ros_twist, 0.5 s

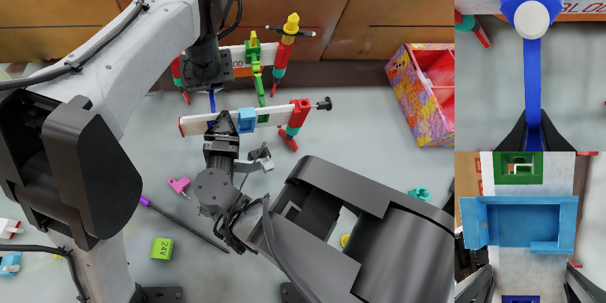R 345 3 135, 99 -13 0, -1 -2 -100, 62. L 439 33 148, 27 -5 -96, 8 -99 7, 10. Camera 80 6 553, 43 -1 -90, -3 -100 0

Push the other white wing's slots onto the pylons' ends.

right_twist: {linear: {x: 0.003, y: -0.005, z: -0.004}, angular: {x: 0.00, y: -0.03, z: 0.00}}
right_gripper: {position: 0.021}
left_twist: {linear: {x: 0.000, y: -0.002, z: 0.001}, angular: {x: 0.00, y: -0.02, z: 0.00}}
left_gripper: {position: 0.000}
